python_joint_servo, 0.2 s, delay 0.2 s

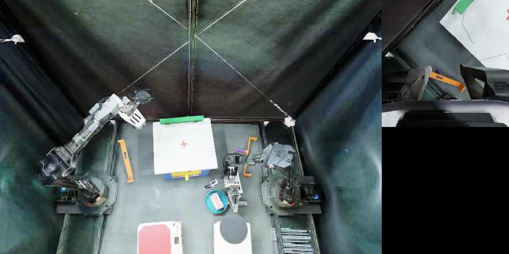R joints -27 22 43 66 95 -64, -86 -203 117, -100 3 -9, -8 7 99, 34. L joints 48 -7 -6 0 93 0, 256 246 307, 13 -12 -98, -67 -75 0, 44. Camera -223 18 1238, 45 -2 -90, 0 -100 2
right.servo_j([-0.474, 0.380, 0.746, 1.146, 1.664, -1.114])
right.gripper.move(0.034)
left.servo_j([0.844, -0.128, -0.106, -0.004, 1.621, -0.007])
left.gripper.move(0.044)

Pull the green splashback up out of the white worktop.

right.servo_j([-0.487, 0.380, 0.738, 1.137, 1.667, -1.103])
